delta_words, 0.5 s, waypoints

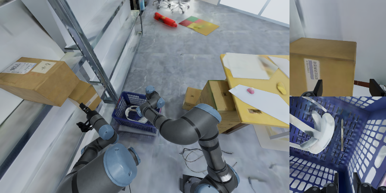R -14 1021 497, 2 99 -11, 99 -1 10, 27. L -483 667 368, -73 19 66, -17 -98 10, 75. Camera 1328, -7 84 54, 100 8 0

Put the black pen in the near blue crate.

R up 40 tipaway 0 close 1 L right 0 close 1
